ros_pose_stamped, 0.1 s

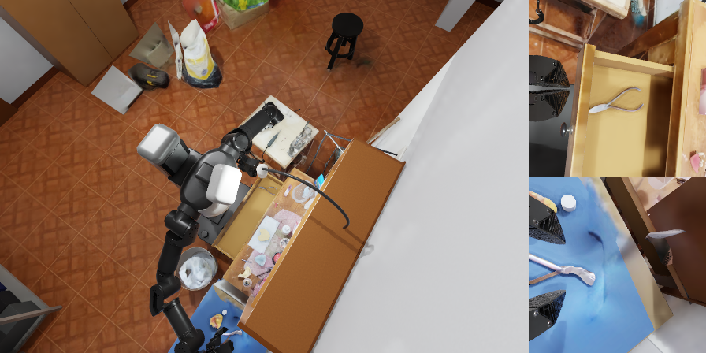R 419 -592 203, 22 32 -92, 83 -56 1, 58. L 72 263 111, 49 2 -87, 3 -100 0, 0. Camera 394 -177 1705, -16 28 -95, 87 49 0
right_pose: {position: {x: 0.4194, y: -0.5923, z: 0.2033}, orientation: {x: -0.864, y: -0.463, z: -0.177, w: 0.088}}
right_gripper: {position: 0.0585}
left_pose: {position: {x: 0.0716, y: 0.2628, z: 0.1112}, orientation: {x: -0.968, y: -0.015, z: -0.252, w: 0.005}}
left_gripper: {position: 0.0000}

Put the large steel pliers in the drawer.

right_pose: {position: {x: 0.4223, y: -0.5925, z: 0.2033}, orientation: {x: -0.864, y: -0.464, z: -0.175, w: 0.088}}
right_gripper: {position: 0.0578}
left_pose: {position: {x: 0.0637, y: 0.2684, z: 0.0888}, orientation: {x: -0.950, y: 0.029, z: -0.310, w: -0.013}}
